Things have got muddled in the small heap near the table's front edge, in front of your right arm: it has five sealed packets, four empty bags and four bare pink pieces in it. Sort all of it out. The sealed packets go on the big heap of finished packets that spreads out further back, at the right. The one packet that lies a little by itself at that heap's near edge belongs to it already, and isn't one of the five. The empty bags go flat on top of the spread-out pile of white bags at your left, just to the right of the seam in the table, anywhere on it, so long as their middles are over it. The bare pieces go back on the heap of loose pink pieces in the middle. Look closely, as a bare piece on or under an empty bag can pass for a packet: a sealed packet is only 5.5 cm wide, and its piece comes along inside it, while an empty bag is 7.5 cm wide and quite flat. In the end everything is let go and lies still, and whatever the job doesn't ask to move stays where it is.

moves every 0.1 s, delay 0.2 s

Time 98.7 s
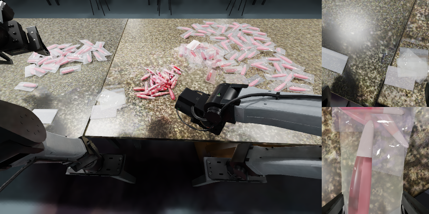C556 R545616311526588539583500445055 L402559336483587546594500535098

R496487504
R495490505503500503500
R495490505503500503500
R495490505503500503500
R495490505503500503500
R496492504
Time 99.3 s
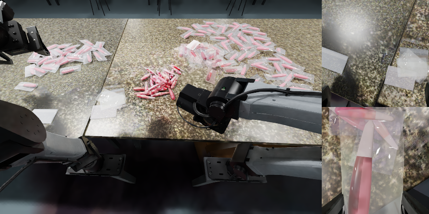C556 R546612310527588538583498445055 L402559336483587546594500535098

R498495502
R500497501
hold
hold
hold
